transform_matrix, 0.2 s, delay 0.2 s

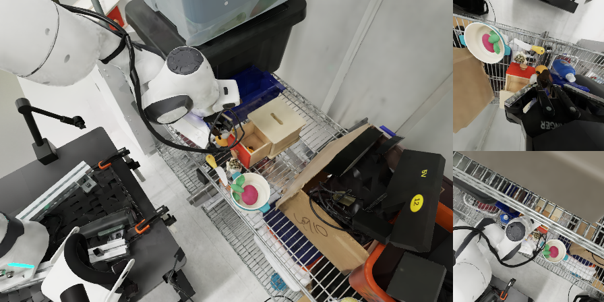R 632 -25 170, 26 9 -96, -29 96 1, 21. Camera 367 -444 855, 30 42 -86, 81 -58 0
matrix: -0.920 -0.292 0.261 0.632 -0.278 0.956 0.091 -0.025 -0.276 0.012 -0.961 0.170; gripper: 0.021

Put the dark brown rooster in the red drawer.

matrix: -0.957 -0.034 0.289 0.708 0.041 0.968 0.249 -0.078 -0.288 0.250 -0.925 0.189; gripper: 0.000
